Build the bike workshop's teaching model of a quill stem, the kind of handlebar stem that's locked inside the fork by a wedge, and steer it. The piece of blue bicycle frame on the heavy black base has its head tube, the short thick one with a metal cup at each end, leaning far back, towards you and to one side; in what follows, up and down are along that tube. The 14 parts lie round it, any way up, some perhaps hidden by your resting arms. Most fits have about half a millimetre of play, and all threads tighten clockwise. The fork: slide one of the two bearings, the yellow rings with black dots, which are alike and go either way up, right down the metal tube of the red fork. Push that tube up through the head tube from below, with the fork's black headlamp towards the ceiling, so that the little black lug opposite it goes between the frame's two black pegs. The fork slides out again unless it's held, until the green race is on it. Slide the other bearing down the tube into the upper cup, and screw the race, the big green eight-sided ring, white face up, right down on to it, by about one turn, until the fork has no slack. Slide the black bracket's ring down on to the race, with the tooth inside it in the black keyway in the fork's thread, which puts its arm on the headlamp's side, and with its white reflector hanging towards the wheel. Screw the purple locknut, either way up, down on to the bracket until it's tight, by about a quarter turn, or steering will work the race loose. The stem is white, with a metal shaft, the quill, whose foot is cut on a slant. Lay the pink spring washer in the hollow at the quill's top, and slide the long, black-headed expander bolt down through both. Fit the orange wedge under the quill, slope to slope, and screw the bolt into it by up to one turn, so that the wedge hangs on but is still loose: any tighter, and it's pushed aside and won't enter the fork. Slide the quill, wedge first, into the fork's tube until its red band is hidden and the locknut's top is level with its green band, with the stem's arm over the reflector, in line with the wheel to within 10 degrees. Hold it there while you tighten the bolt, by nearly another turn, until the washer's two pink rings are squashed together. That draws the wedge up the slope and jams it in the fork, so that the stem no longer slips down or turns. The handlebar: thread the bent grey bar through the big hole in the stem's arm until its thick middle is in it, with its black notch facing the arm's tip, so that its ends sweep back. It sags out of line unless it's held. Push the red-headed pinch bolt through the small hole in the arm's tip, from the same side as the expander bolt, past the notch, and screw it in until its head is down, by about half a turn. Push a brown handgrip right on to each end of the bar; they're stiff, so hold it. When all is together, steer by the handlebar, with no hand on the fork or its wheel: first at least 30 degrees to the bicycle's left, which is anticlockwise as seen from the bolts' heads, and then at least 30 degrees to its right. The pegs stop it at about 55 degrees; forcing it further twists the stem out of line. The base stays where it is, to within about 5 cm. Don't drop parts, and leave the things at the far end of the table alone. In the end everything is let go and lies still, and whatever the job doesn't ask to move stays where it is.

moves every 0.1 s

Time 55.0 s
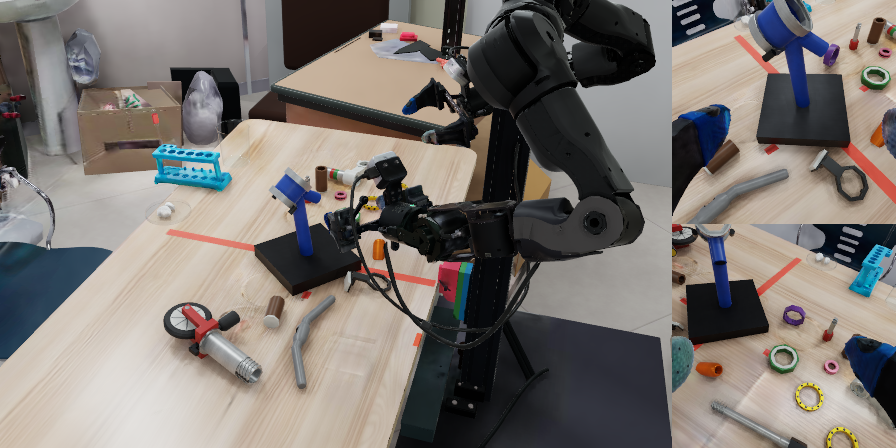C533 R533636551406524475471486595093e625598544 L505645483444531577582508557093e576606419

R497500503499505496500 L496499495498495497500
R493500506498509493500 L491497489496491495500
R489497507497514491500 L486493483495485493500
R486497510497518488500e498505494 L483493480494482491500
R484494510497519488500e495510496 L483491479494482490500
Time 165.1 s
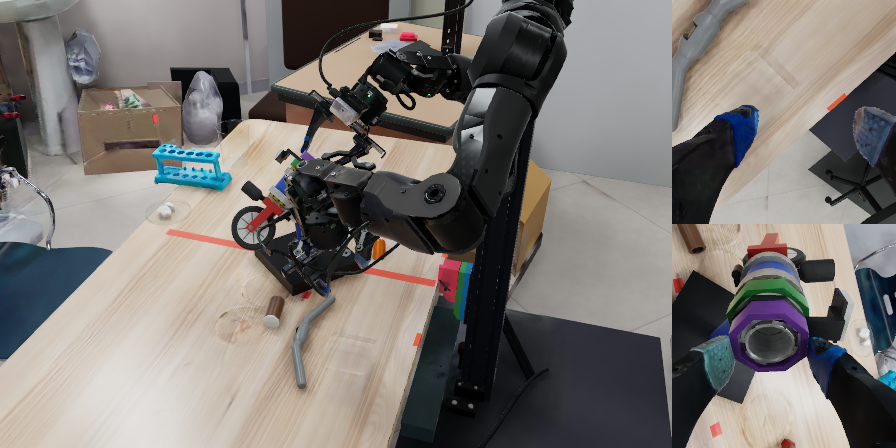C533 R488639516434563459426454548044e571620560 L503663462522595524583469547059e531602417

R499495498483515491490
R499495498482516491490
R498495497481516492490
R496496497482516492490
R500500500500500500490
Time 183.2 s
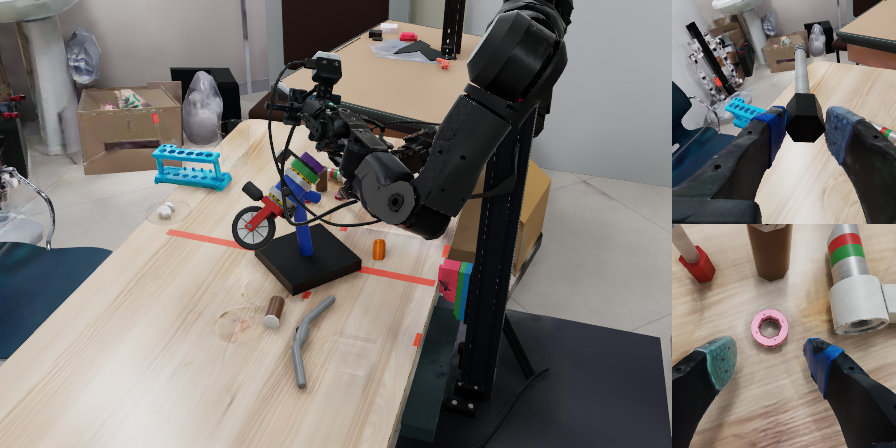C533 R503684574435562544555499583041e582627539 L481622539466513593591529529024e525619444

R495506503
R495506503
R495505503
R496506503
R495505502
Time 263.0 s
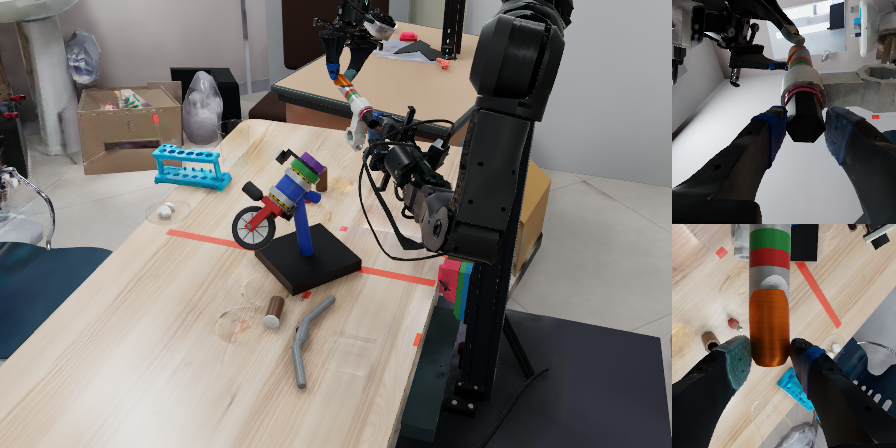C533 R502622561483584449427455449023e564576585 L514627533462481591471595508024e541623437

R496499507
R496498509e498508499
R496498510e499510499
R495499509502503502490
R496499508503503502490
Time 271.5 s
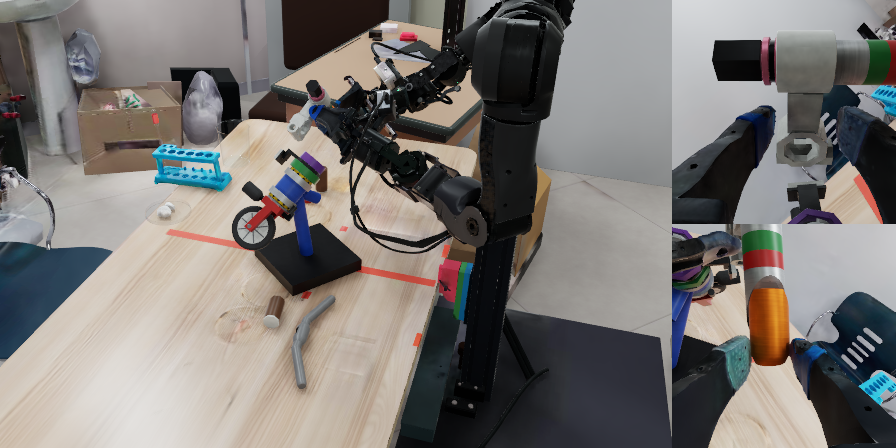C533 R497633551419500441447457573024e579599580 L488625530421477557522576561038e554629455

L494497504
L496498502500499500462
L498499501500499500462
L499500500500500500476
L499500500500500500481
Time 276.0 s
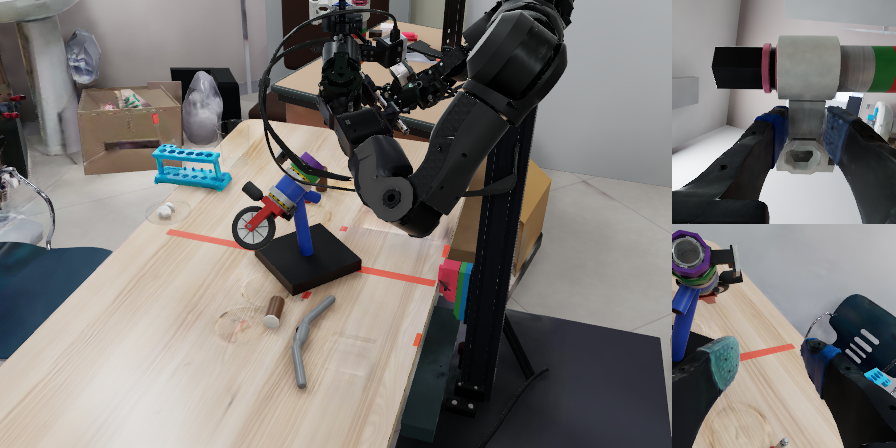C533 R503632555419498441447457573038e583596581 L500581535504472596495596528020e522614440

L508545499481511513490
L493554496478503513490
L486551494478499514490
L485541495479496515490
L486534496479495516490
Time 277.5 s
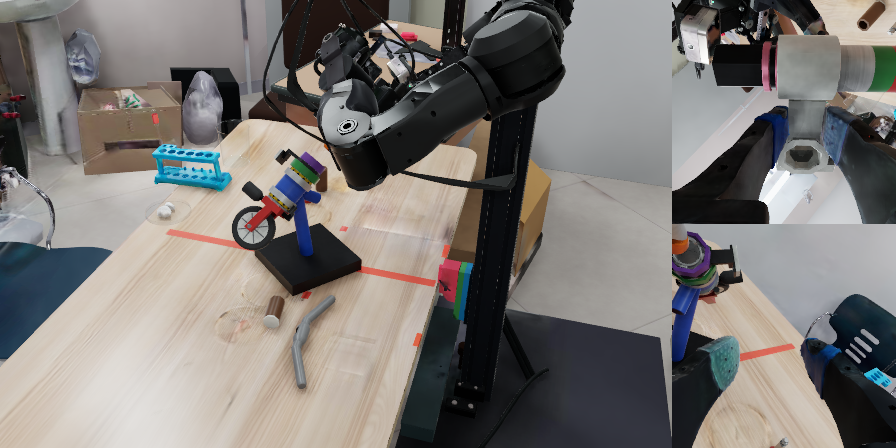C533 R503632555419498441447457573038e583596581 L506614535508561579433562459020e506595441

L493502499
L494500500
L494500500
L495500500
L495500500
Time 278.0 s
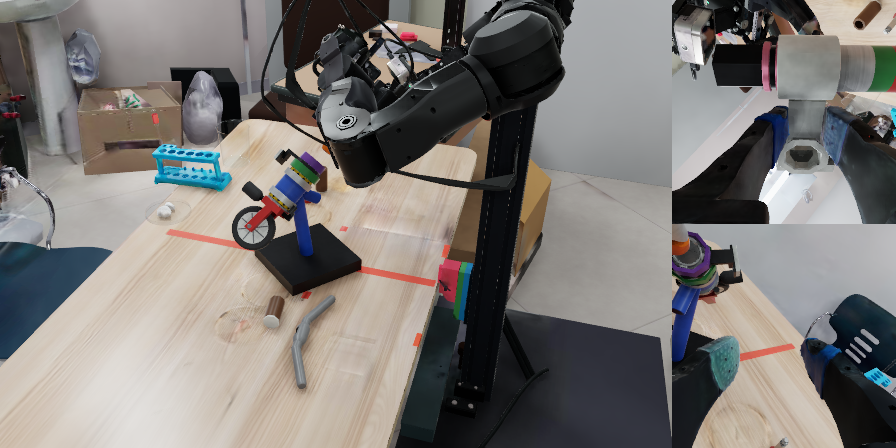C533 R503632555419498441447457573038e583596581 L505614535507561579433561459020e506594441

L496500500
L497501500
L498501500
hold
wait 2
R502501494506501502500
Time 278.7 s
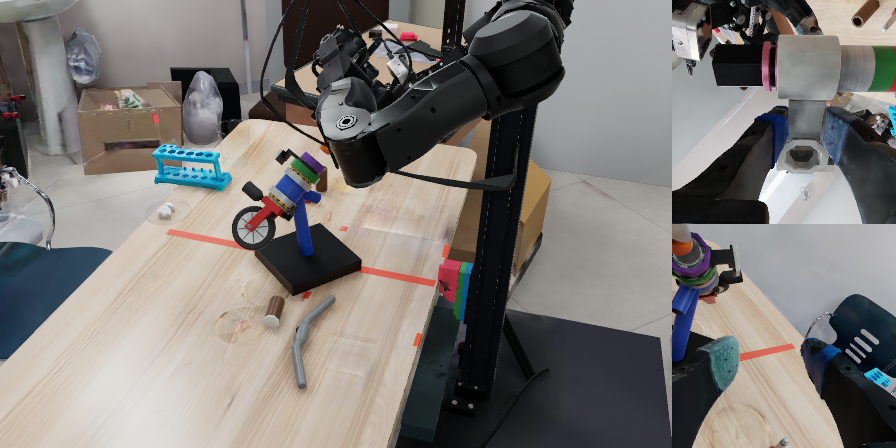C533 R503632555419499442448455573038e583596581 L504614535506561579433561458020e506594441

R504502488511502505500
R508504479516502508500
R510505475520504510500
R511505473520504510500
R511504473519503510500
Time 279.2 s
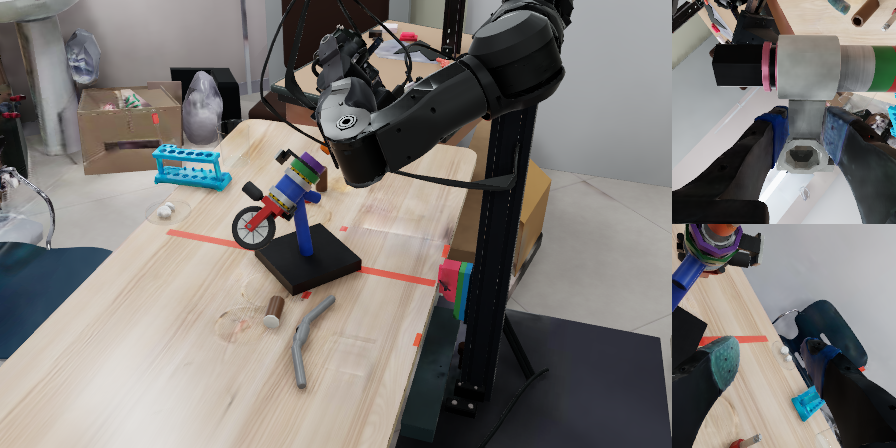C533 R506635546415503447461428558038e586595581 L504614535506561579433561458020e506594441

R510504474520504510500
R510504473520504510500
R511503472519504511500e511514490
R510504473519504511500e514518487
R508503476519505511500
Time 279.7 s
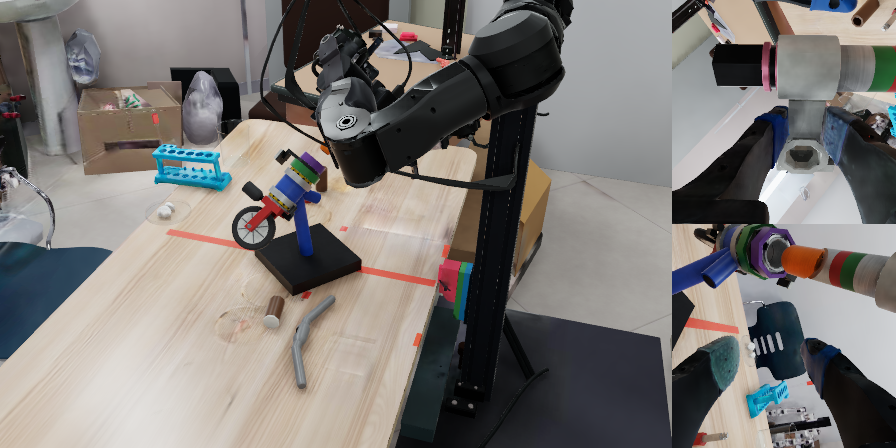C533 R512640531410506456482404522038e590601578 L504614535506561579433561458020e506594441

R508503476520505511500
R508502478517505509500
R507503481514504507500
R504502487510503506500e512513485
R502501492507502504500e511510487
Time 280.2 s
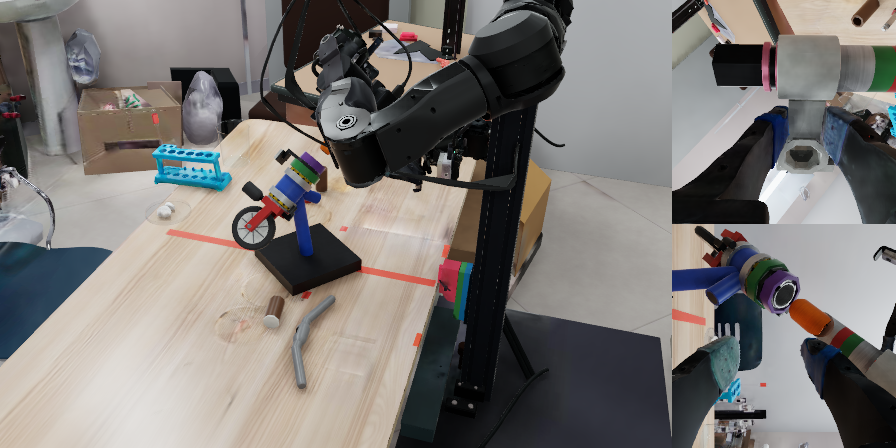C533 R516641520408503462498400496038e593607572 L504614535506561579433561458020e506594441

R501501498504502501500
hold
hold
hold
hold
hold
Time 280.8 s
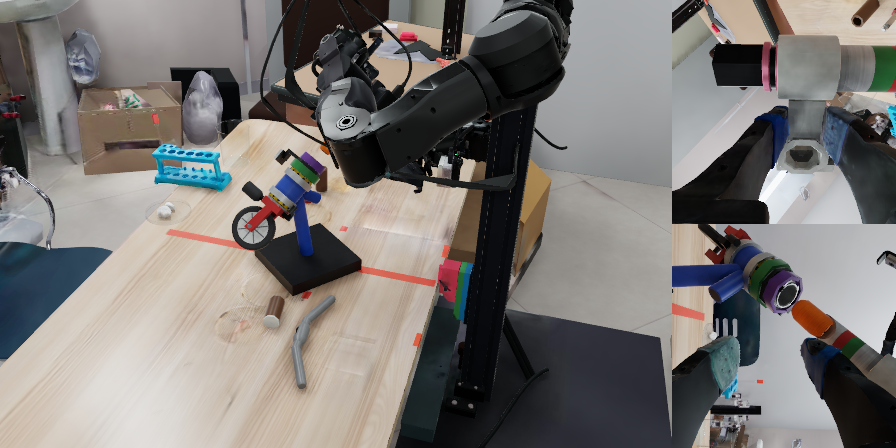C533 R516642520407504463498400494038e595608570 L504614535506561579433561458020e506594441

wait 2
L498501499500501500490
L497502497499502500490
L496504496
L495504496500502500490
L495503496
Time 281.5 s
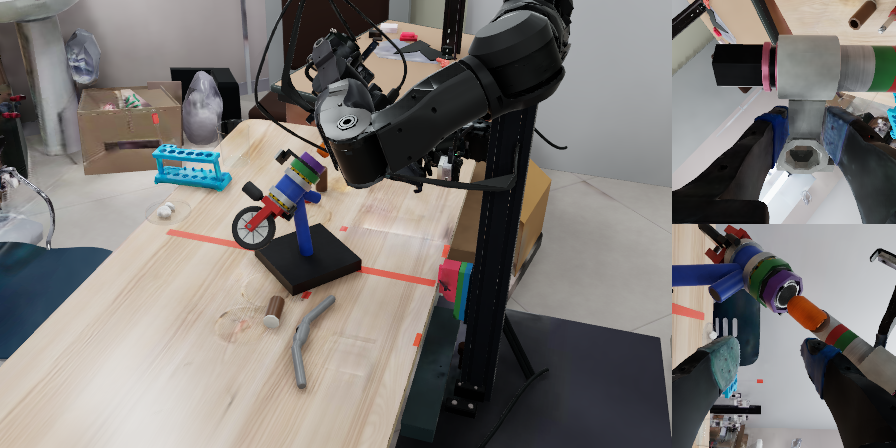C533 R516642520407504463498400493038e595608570 L502615534508561579433562459020e506594440

L495505496
L497505497
L497505496
L498506495
L498506496
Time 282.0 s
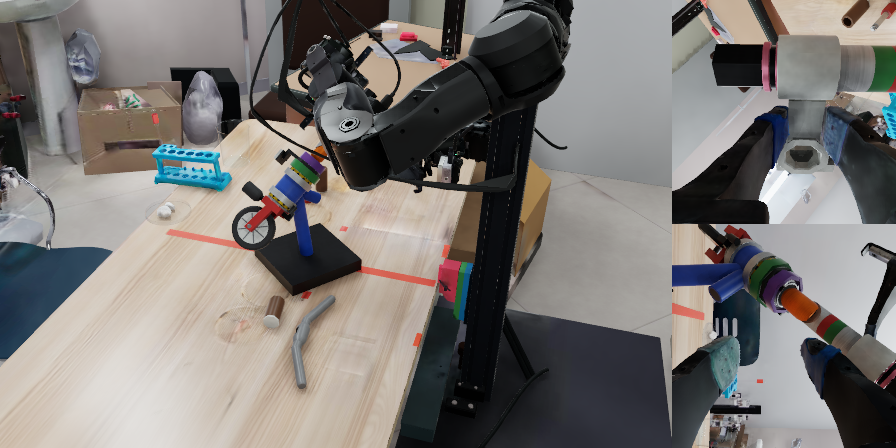C533 R516642520407504463498400493038e595608570 L500617533508561579433562459020e507594438

L498505496
L498505496
L498505496
L498506497
L497506497
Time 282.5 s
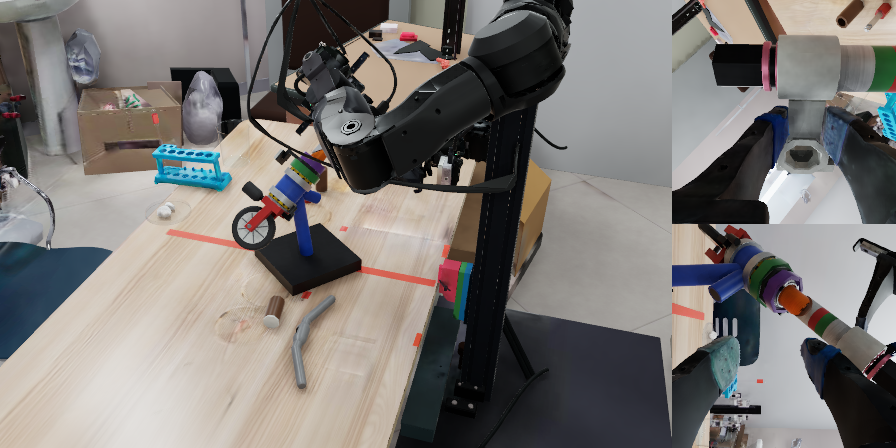C533 R516642520407504463498400493038e595608570 L498619531508561579433562459020e507594437

L497505496
L497505496
L497505496
L496506497
L496505497
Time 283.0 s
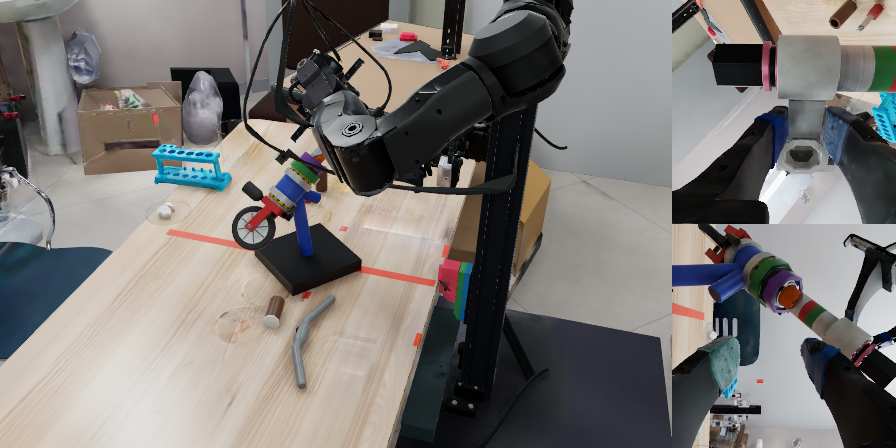C533 R516642520407504463498400493038e595608570 L497621530508561579433562459020e508595436

L496505496
L496504497
L496505497
L495505497
L496505497
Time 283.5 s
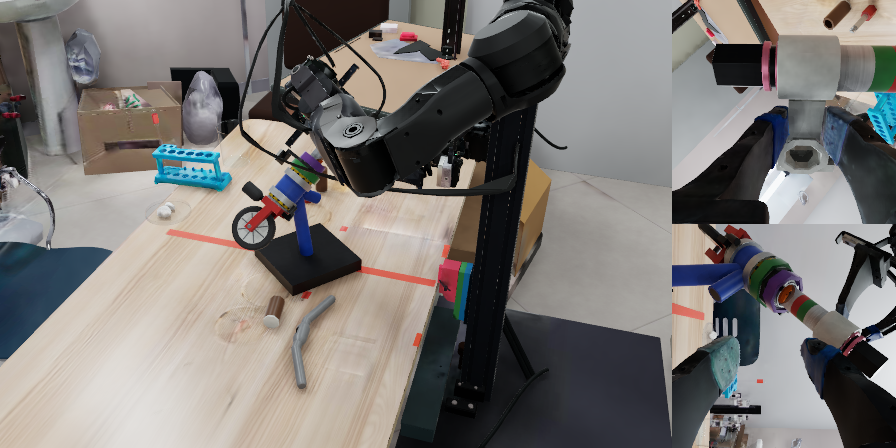C533 R516642520407504463498400493038e595608570 L495623529509561579433562459020e508595436

L495504497
L495504497
L495504497
L495504497
L496505497
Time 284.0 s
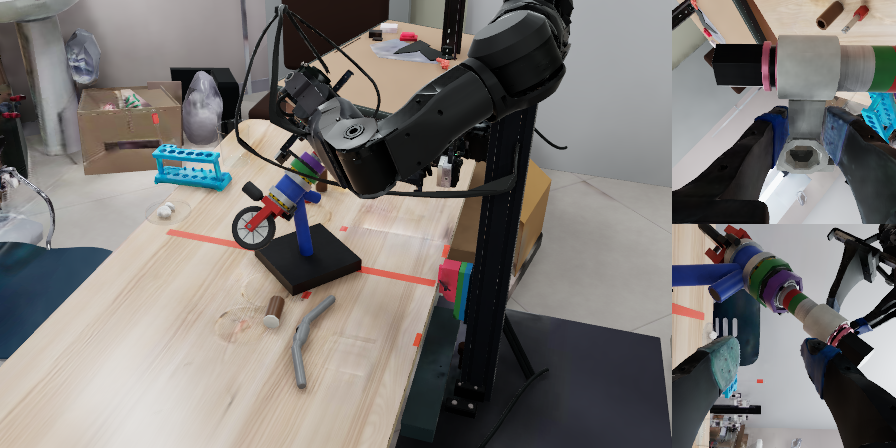C533 R516642520407504463498400493038e595608570 L492625528509561578433562459020e508595436

L496504497
L495504497
L495505496
L496504497
L496504497
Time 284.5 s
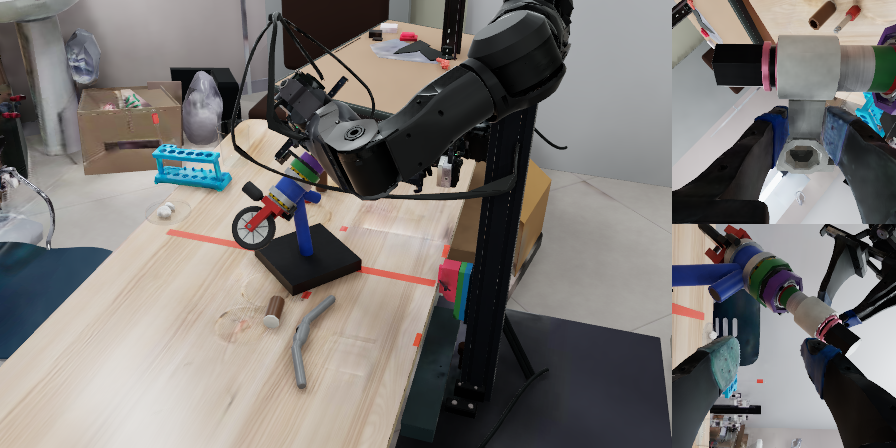C533 R516642520407504463498400493038e595608570 L491627526509561578433562459020e508595435

L496504497
L496504497
L498502498
hold
hold
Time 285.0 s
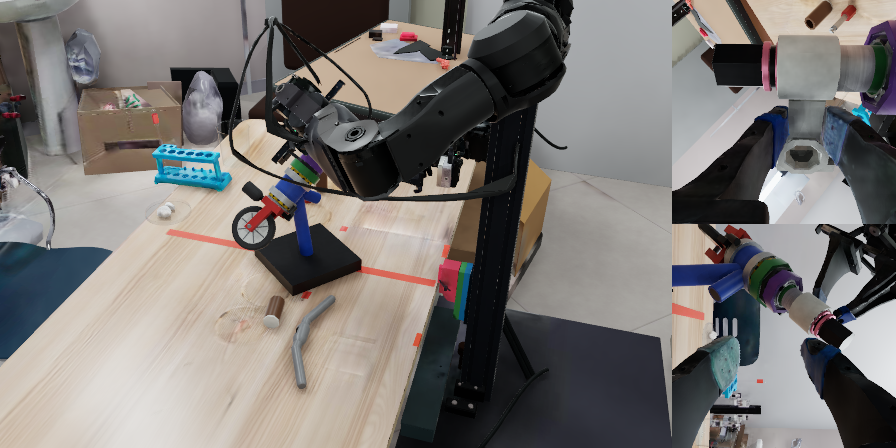C533 R516642520407504463498400493038e595607571 L489628525509561578433562459020e509596435

hold
R498489502504497497500
R496478503509495494500
R492464506514492492500
R491458504517489490500
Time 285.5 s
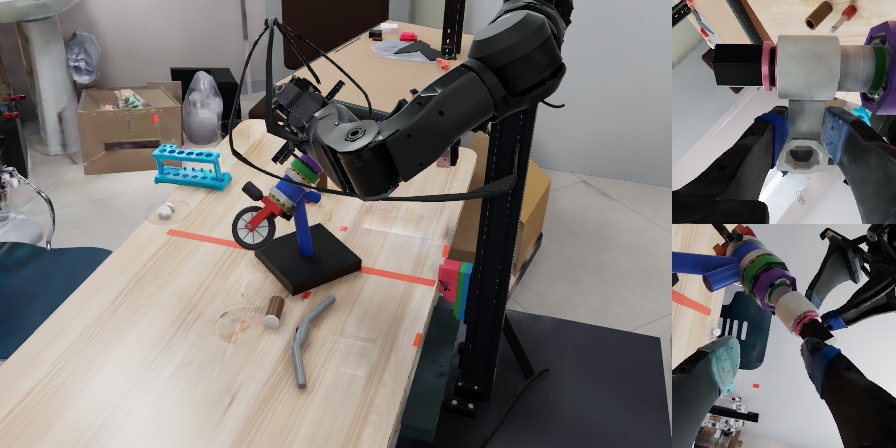C533 R514634522412522458487403478038e594599577 L489628525509561579433562459020e509595435

R490460505519488490500
R491467504519488490500
R490476506519488489500
R490482507519489489500
R490489507516491491500
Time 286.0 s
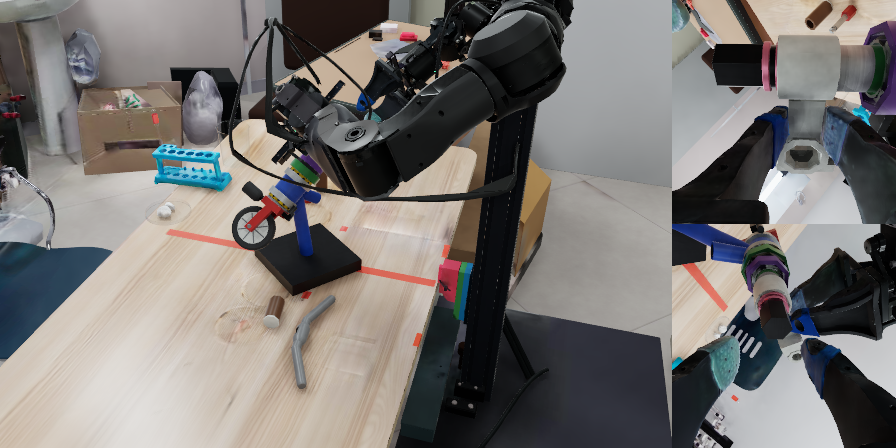C533 R511625526428553455475420446038e589588584 L489628525509561579433562459020e509595435

R490494505513492493500
R493498503510494495500
R494499504507496497500
R497501501503498498500
R498501501
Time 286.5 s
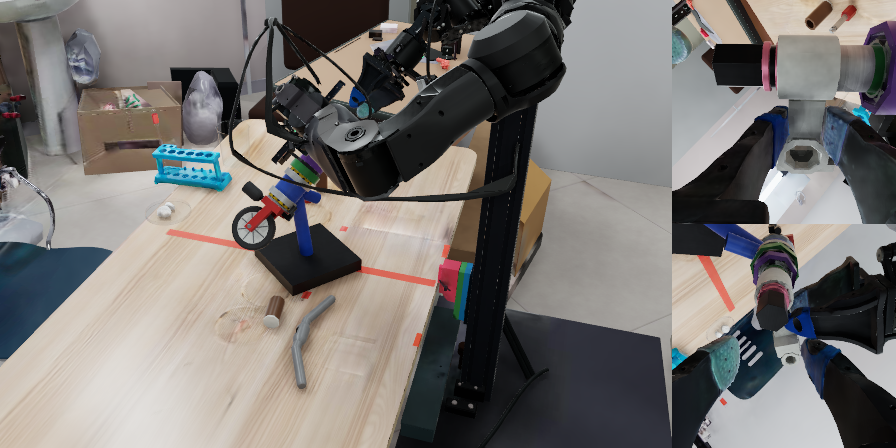C533 R508623527438566457475432432038e583591584 L489628525509561579433562459020e509595435

hold
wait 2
R498502499505495503500
R496503497510490506500
R493506495510489507500
R491507494508491506500
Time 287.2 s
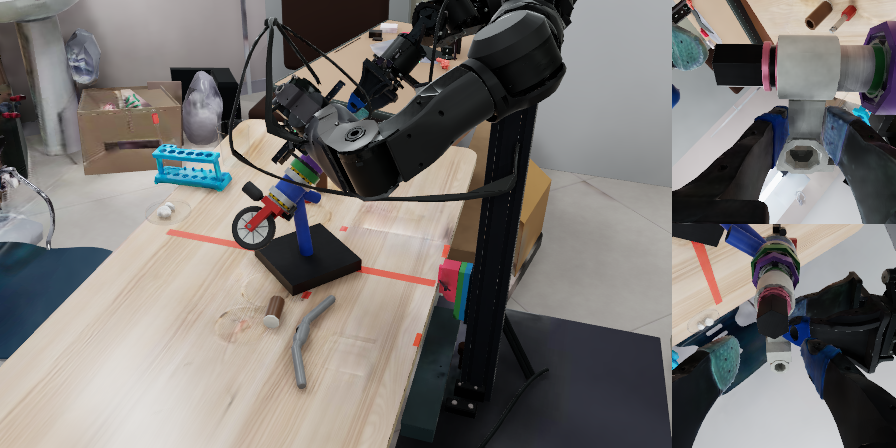C533 R507625526437566458488439421038e580592583 L489628525509561579433562459020e509595435

R494506496505495503500
R495504496
R495504496
R495505496e491498501
R495505497e492497501
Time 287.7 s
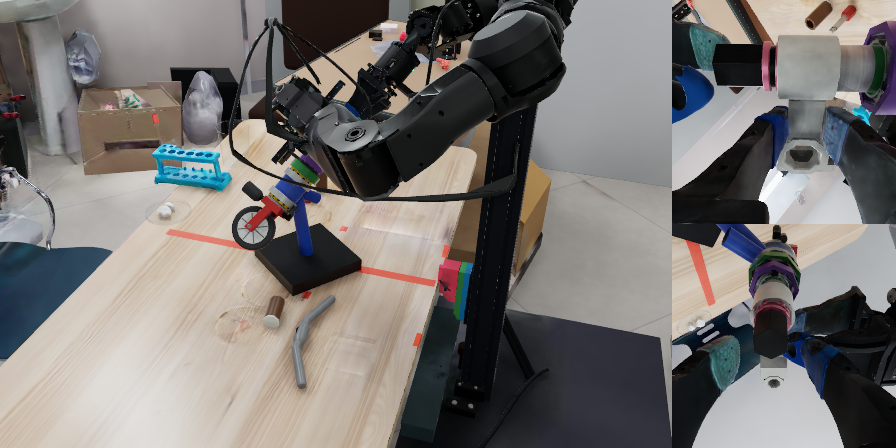C533 R504628524438566458492442419038e576594583 L489628525509561579433562459020e509595435

R495504499
R495503498
R496503498
R497502499500500500462
R498501500500500500462
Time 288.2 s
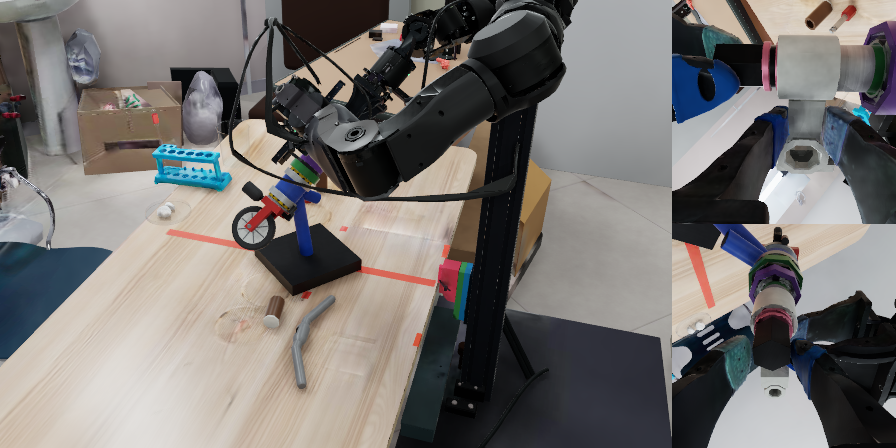C533 R503630523438566458492441419023e574594582 L489628525509561579433562459020e509595435

R499500500500500500476
R499500501500500500480
R499500501500500500480
R499500501500500500480
hold
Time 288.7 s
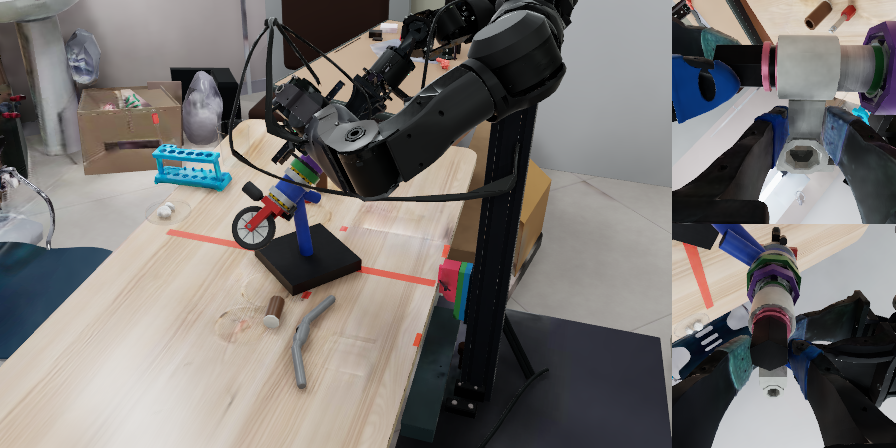C533 R503630523439566457492441420021e574595582 L489628525509561578433562459020e509595435

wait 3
R500500500486515491490
R500500501472529482490
R500500501466534480490
R500499501466534480490
R500499500467533479490e503510494
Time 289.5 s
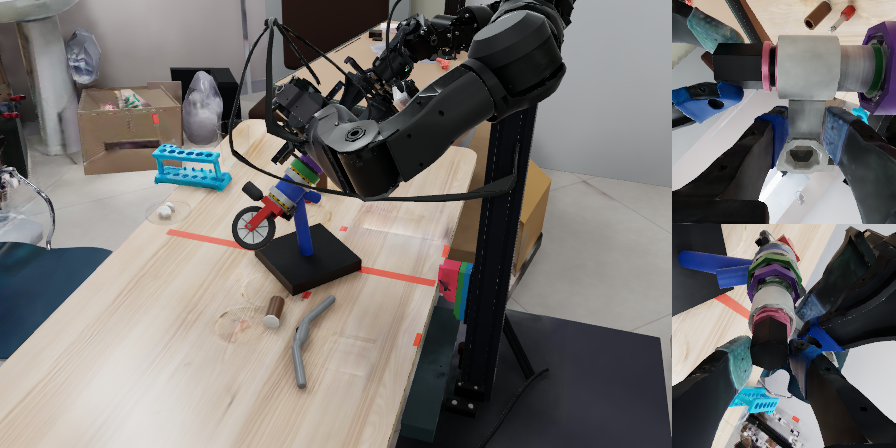C533 R502628523438565456445424467021e577600580 L489628525509561578433562459020e509596435

R499499500467533479490
R500499500467533480490
R500499501466534480490
R499499500466534479490e503508494
R499499500466534479490e502508493
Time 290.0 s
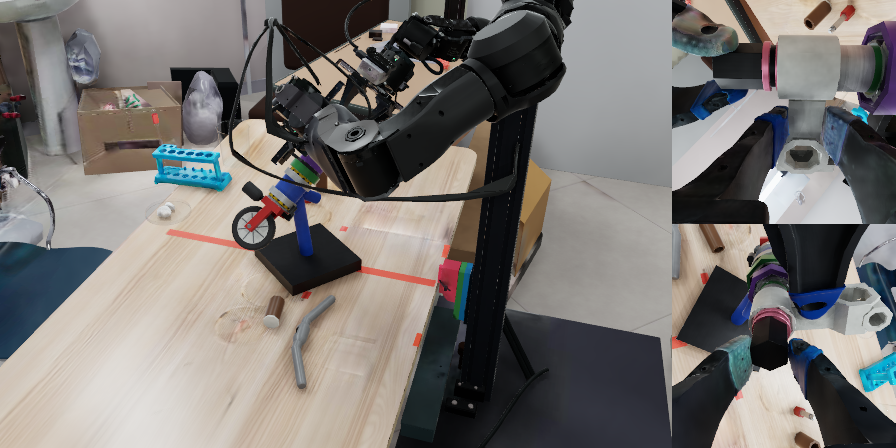C533 R500627523436563456426464556021e579607574 L489628525509561578433562459020e509596435

R499499501467534479490
R499499501466534480490
R499498501466535480490
R499498501465535479490
R499498501465535479490
